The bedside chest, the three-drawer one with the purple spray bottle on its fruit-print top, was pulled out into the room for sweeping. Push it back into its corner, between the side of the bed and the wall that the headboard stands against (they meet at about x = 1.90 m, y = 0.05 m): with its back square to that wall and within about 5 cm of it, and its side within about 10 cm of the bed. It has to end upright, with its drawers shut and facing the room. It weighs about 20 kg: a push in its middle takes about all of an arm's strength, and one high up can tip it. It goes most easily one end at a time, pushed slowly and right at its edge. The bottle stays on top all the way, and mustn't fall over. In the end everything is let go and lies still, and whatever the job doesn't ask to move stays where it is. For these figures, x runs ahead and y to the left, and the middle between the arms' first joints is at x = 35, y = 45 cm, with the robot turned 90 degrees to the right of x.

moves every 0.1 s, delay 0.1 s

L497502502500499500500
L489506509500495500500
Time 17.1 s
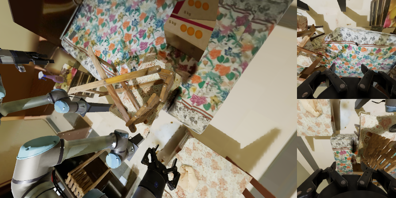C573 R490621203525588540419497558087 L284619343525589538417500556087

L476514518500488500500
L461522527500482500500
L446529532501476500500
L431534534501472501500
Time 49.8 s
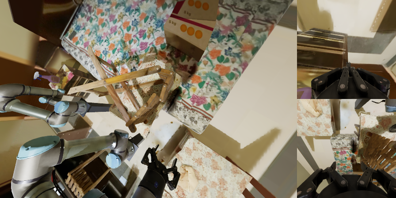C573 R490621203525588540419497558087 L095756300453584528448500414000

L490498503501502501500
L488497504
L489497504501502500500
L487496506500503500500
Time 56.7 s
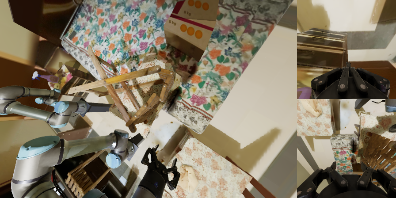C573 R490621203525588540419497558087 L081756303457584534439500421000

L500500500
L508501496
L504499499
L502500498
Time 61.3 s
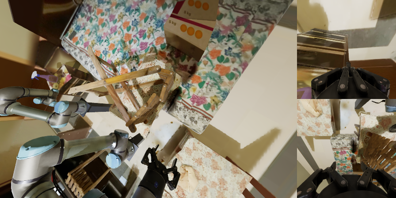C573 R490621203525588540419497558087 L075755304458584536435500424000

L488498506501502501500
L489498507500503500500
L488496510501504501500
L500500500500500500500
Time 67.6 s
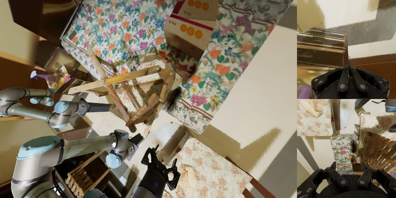C573 R490621203525588540419497558087 L064755308462584540428500431000

L506500496
L507501496
L502501498
hold
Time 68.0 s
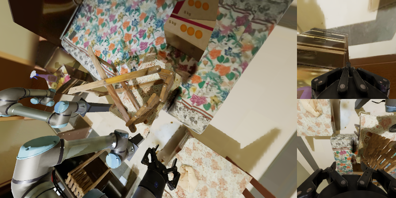C573 R490621203525588540419497558087 L066755307462583540428501430000

L494499502500501500500
L489499505
L488500506500502500500
L490501507500503500500
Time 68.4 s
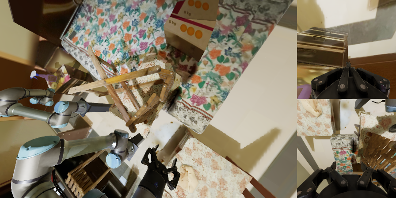C573 R490621203525588540419497558087 L063755308462583540428500431000

L500500500500500500500
L500500500
L509501495
L506500496
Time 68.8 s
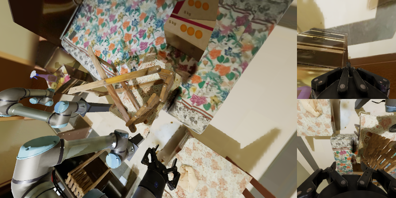C573 R490621203525588540419497558087 L063755308462584540427500431000

L503500499
hold
hold
L495499504500501500500
L491498507501502501500
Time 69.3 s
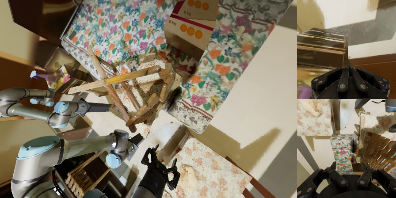C573 R490621203525588540419497558087 L064755307462583540428500431000

L490498508
L492500508500502500500
L490497511500503500500
L488496513501504501500
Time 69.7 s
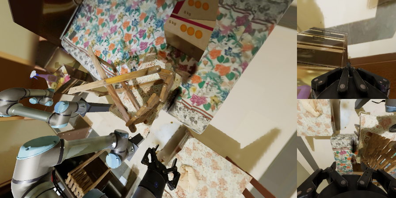C573 R490621203525588540419497558087 L062755308463583541427500432000

L500500500500500500500
L500500500
L502498499
L502499500
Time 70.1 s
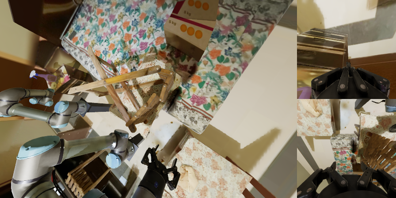C573 R490621203525588540419497558087 L062755308463584541427501432000

L503500499
L499499500
hold
L495500503501501501500
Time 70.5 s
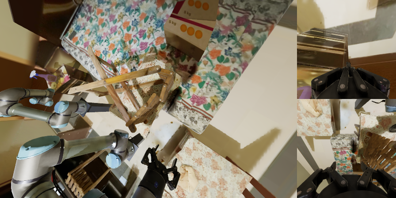C573 R490621203525588540419497558087 L062755308463583541427500432000

L490500507501502501500
L490501507
L492502507500502499500
L491498510500503500500
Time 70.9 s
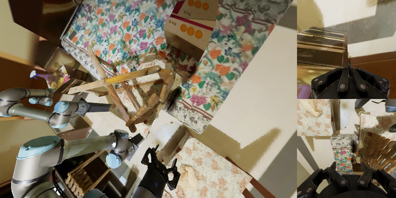C573 R490621203525588540419497558087 L059755309463583542426500433000

L490496512501504501500
L500500500500500500500
L500500500
L507501495
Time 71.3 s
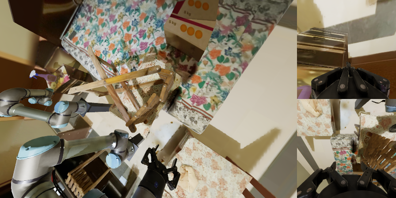C573 R490621203525588540419497558087 L058755310464583542425501434000

L505500497
L503501499
hold
L495499503501501501500
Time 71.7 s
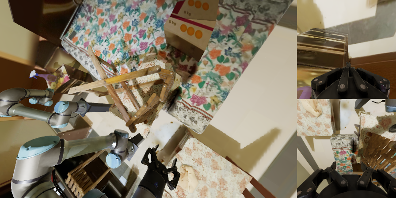C573 R490621203525588540419497558087 L060755309464583542425501434000

L490499507
L489499508
L492503507500502500500
L492499510500503500500
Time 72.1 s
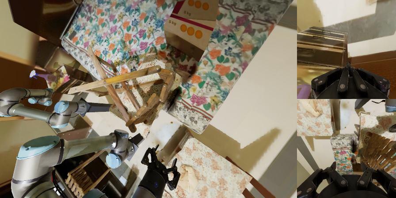C573 R490621203525588540419497558087 L057755310463583542425500434000

L491497512500504501500
L500500500500500500500
L500500500
L506501496
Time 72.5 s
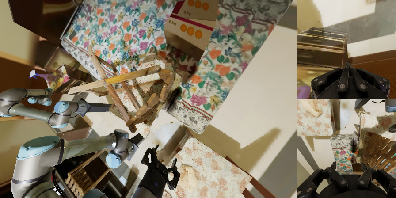C573 R490621203525588540419497558087 L056755310465583542424500435000

L502499498
L502501498
hold
hold
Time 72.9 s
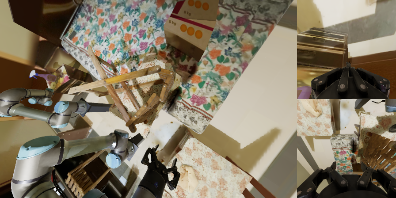C573 R490621203525588540419497558087 L057755310464583542424500435000

L496499504500501500500
L492499508500502500500
L492500509
L493501510500503500500
L492497512500504500500
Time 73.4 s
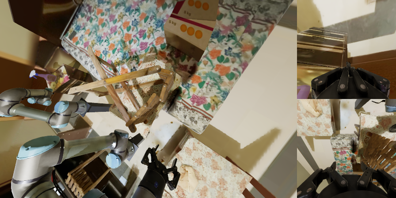C573 R490621203525588540419497558087 L055755311465583542423500436000

L491495514501504501500
L500500500500500500500
L500500500
L510503493
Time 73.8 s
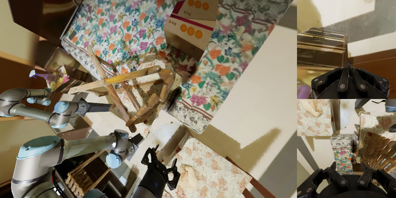C573 R490621203525588540419497558087 L054755312466584543422500437000

L506501495
L503501498
hold
hold
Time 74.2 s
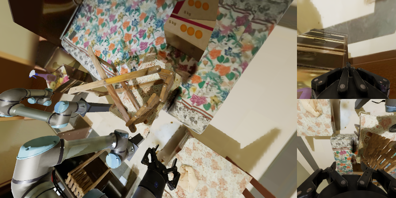C573 R490621203525588540419497558087 L056756310466584542422500437000

L496498505501500501500
L492497510502500501500
L492497510
L494501509
L494500510500502500500
L492498512501503500500
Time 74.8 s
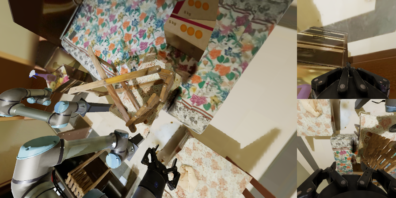C573 R490621203525588540419497558087 L053754312465583543423500437000

L500500500500500500500
L500500500
L502498498
L504499498
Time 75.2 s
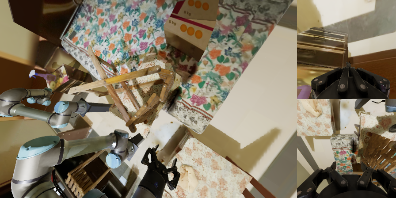C573 R490621203525588540419497558087 L053755312465583543422500437000

L503501498
hold
hold
L496500504500502500500
L491501508500503500500
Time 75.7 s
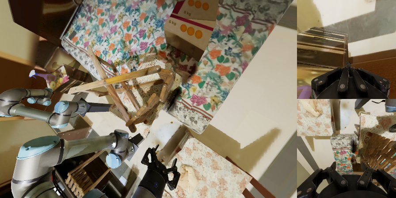C573 R490621203525588540419497558087 L054755311465583543423500437000

L490502509500503500500
L493504509500503500500
L500500500500500500500
L500500500
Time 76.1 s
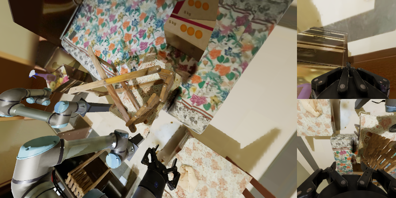C573 R490621203525588540419497558087 L052754313466583544421500439000

L509499495
L505500497
L503501498
hold
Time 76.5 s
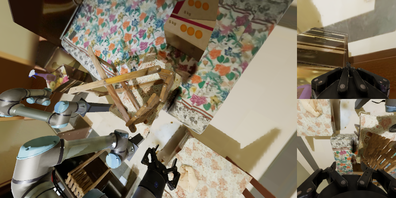C573 R490621203525588540419497558087 L053754312466583544422500438000

L496502503500501501500
L492504508
L491506510500502500500
L494507510500503499500
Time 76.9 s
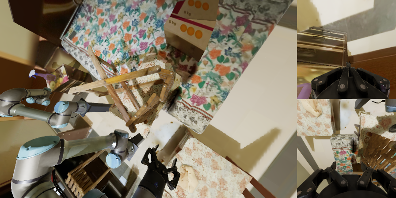C573 R490621203525588540419497558087 L051753313465583544421499439000

L500500500500500500500
L500500500
L508499495
L505499496
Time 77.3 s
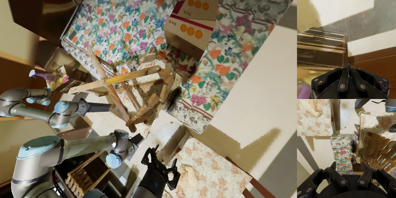C573 R490621203525588540419497558087 L051754313465583544421499439000

L502501499
hold
L496501505500501499500
L492503509500502499500
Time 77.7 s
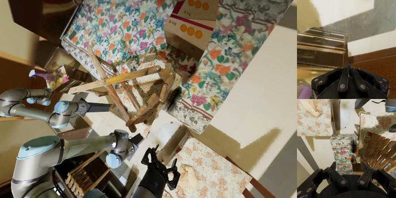C573 R490621203525588540419497558087 L052754312465583544421499439000

L492504510
L495506509500503499500
L493500512500503499500
L492498514501504500500
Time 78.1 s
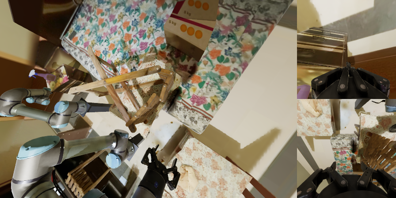C573 R490621203525588540419497558087 L050755314467583544420500440000

L500500500500500500500
L500500500
L498497502
hold
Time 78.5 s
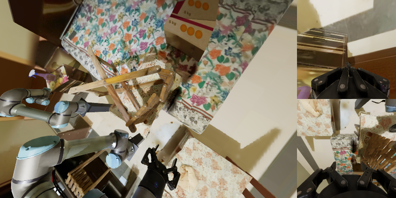C573 R490621203525588540419497558087 L049754313467584544420500440000

L504503499
hold
L497502504500502500500
L492503509
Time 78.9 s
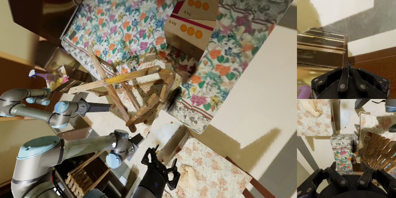C573 R490621203525588540419497558087 L050755313467583544420500440000

L492505510501503500500
L493504510
L493499513501504500500
L492496514501504500500
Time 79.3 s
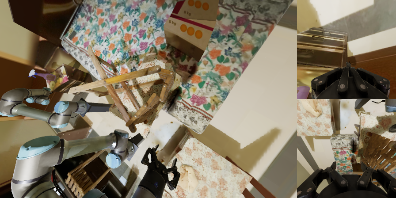C573 R490621203525588540419497558087 L048756315468583545419500442000

L500500500500500500500
L500500500
L509501493
L505500496
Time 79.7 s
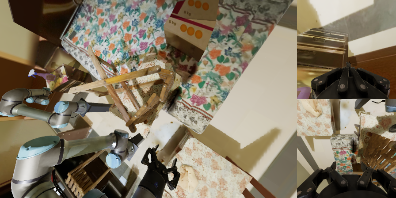C573 R490621203525588540419497558087 L047756315469584545418501443000

L502501498
hold
hold
hold
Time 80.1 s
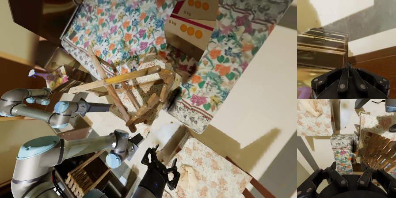C573 R490621203525588540419497558087 L048756314468583545419501442000

L496499505500502501500
L492498509
L492499510
L495502510501502499500
L494499513501503500500
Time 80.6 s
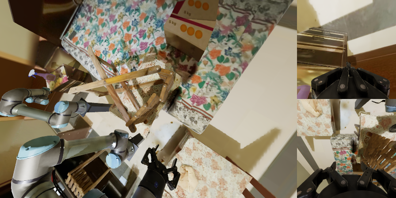C573 R490621203525588540419497558087 L046755316468583545418500443000

L493497515501504500500
L500500500500500500500
L500500500
L509503493
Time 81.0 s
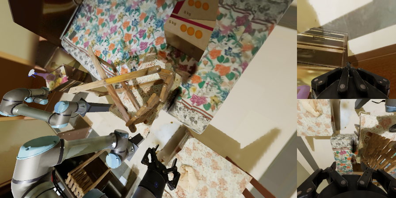C573 R490621203525588540419497558087 L044755317470584546417501445000

L504500495
L502500497
hold
hold
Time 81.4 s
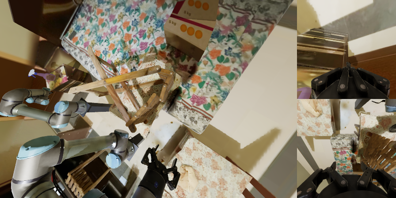C573 R490621203525588540419497558087 L046756315469583546417500444000

L496498504
L492497508
L491497510501501500500
L493500511501502500500
L493499512501503500500
L492496514501504500500
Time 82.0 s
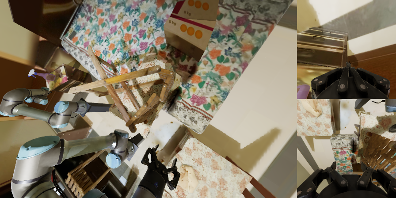C573 R490621203525588540419497558087 L044755317470583546417501444000

L500500500500500500500
L500500500
L501498499
hold
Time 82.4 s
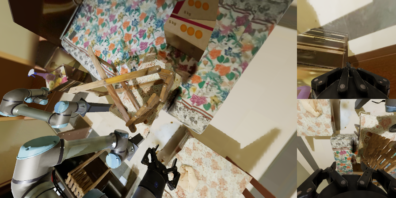C573 R490621203525588540419497558087 L043755316470584546417501445000

L503501499
hold
L497500505500502501500
L493500510
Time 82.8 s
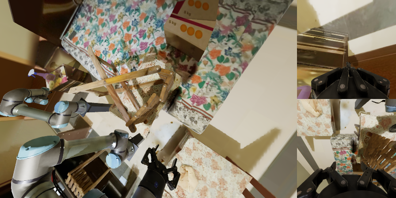C573 R490621203525588540419497558087 L044755316470583546417501445000

L494501511501502501500
L496504511500502500500
L495500513501504500500
L493498515500504500500
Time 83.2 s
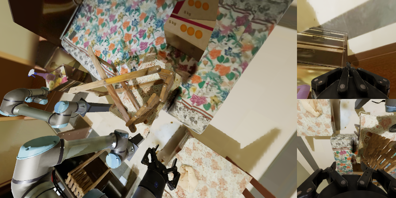C573 R490621203525588540419497558087 L042755318470583547416500446000

L492496516501504500500
L500500500500500500500
L500500500
L509500494
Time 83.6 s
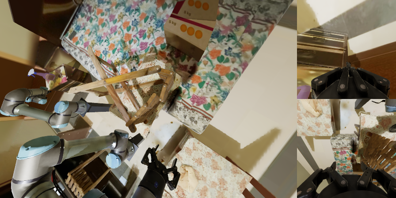C573 R490621203525588540419497558087 L040755318472584547415500448000

L505499497
L503499498
hold
hold
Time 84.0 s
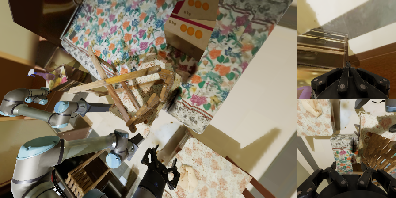C573 R490621203525588540419497558087 L042755317471583547415500447000

L496500505
L492500509
L492501510501501500500
L495505509
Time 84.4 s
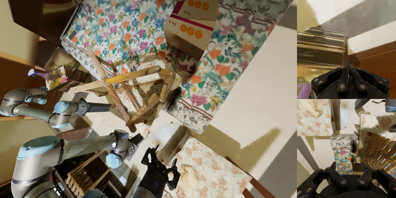C573 R490621203525588540419497558087 L040753319471583547415500447000

L495502511501503500500
L500500500500500500500
L500500500
L509502493
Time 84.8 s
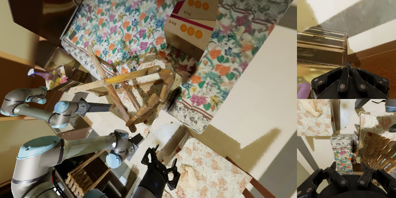C573 R490621203525588540419497558087 L038753320471583548414500448000

L506501495
L502501497
hold
L496503504500501500500
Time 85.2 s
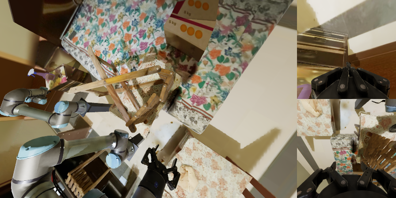C573 R490621203525588540419497558087 L040753318471583547415500448000

L493506508500502500500
L494509509
L497509509500503500500
L497504509
